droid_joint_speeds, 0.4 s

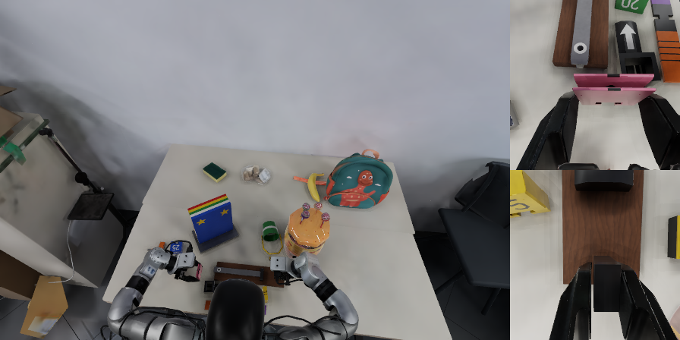R joints -47 -64 39 -13 13 36 67, 254 -133 31, 1 43 -90, 100 -1 0, 14. L joints -28 76 -27 7 -36 -5 -75, 228 171 56, -2 -75 -66, -100 -1 4, 45. Camera -78 -38 1030, 64 3 -77, 8 -100 3

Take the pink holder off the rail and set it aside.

[0.00, 0.00, 0.00, 0.00, 0.00, 0.00, 0.00, 1.00, 1.08, 0.48, 0.36, -0.06, -0.28, -0.76, 0.17, 0.58]
